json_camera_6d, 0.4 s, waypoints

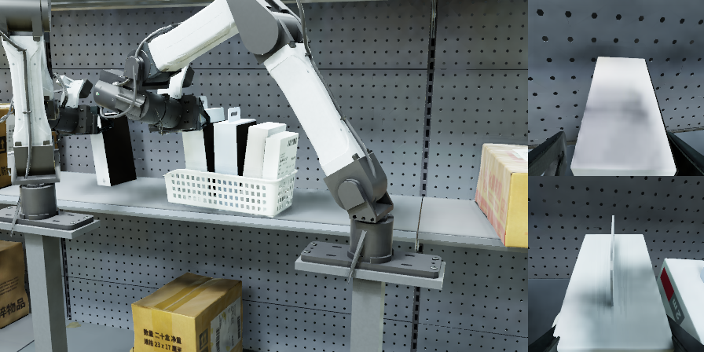R -143 -116 1140, 43 5 90, 90 -3 -43, 48. L -409 -127 1362, 49 4 87, 87 -1 -49, 66. Camera 305, 0 -98 -21
{"right": {"position": [-0.143, -0.116, 1.140], "rotation": [-0.004, -0.998, 0.061, 0.903, -0.030, -0.428], "gripper": 0.048}, "left": {"position": [-0.409, -0.127, 1.362], "rotation": [0.015, -0.999, 0.041, 0.873, -0.007, -0.487], "gripper": 0.066}}

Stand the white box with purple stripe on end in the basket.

{"right": {"position": [-0.135, -0.099, 1.141], "rotation": [-0.005, -0.998, 0.062, 0.903, -0.032, -0.428], "gripper": 0.043}, "left": {"position": [-0.405, -0.129, 1.363], "rotation": [0.012, -0.999, 0.032, 0.870, -0.005, -0.493], "gripper": 0.066}}
